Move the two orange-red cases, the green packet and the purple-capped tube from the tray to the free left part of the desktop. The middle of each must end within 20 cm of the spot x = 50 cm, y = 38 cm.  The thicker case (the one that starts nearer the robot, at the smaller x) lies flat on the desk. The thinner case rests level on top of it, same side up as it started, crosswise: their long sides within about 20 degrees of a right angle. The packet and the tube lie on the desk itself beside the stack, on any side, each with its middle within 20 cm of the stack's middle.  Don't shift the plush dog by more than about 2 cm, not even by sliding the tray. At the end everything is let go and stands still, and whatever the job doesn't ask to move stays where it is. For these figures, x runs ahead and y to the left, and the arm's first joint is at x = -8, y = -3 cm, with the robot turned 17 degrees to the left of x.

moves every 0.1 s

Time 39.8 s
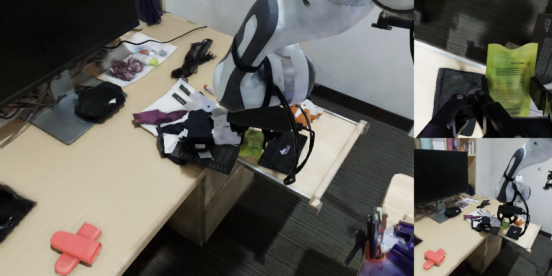C548 R529678399497600498403498525051e556525330

R429485459499488499490
R428490461499488499490
R426493462500488498490
R424495464500488498490
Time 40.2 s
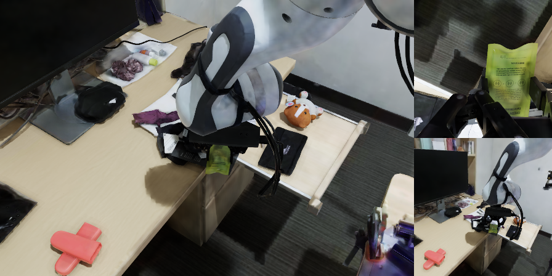C548 R507675385497600497401498511051e551524321

R421496466501488499490
R420498468501489499490
R420501469502489498490
R420505470502489497490
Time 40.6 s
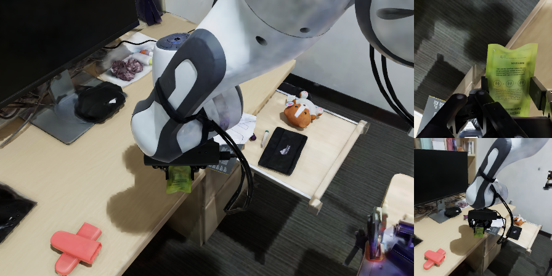C548 R484672370496600496400496498051e546525315

R423510472503490497490
R426514475503491497490
R438520482504493496490
R448525489504495496490
